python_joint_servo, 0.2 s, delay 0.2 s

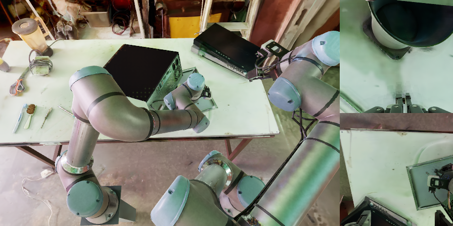R joints 45 -126 111 -93 -70 -42, 373 -357 411, 47 3 -88, -3 100 2, 87. L joints 33 -59 101 -142 -79 64, 510 -141 25, 24 -4 -97, 85 -48 23, 6. Camera -107 9 995, 50 -2 -86, -3 -100 1
right.servo_j([0.794, -2.202, 1.933, -1.628, -1.220, -0.729])
right.gripper.move(0.087)
left.servo_j([0.581, -1.027, 1.765, -2.479, -1.386, 1.116])
left.gripper.move(0.006)

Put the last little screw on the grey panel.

left.servo_j([0.588, -1.020, 1.758, -2.479, -1.391, 1.110])
left.gripper.move(0.000)
